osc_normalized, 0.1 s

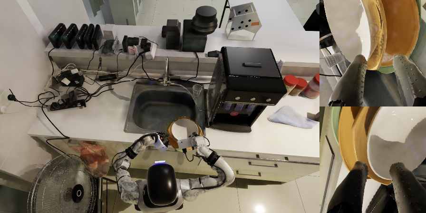R 268 -203 147, 47 6 -88, 87 14 47, 21. L 314 -71 116, 30 -69 -66, -28 60 -75, 28. Camera -148 -5 1133, 56 -4 -83, -10 -100 -2

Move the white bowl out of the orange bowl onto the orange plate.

[0.009, -0.003, -0.060, 0.000, 0.000, 0.000, 0.49, 0.000, 0.000, 0.000, 0.000, 0.000, 0.000, 0.28]
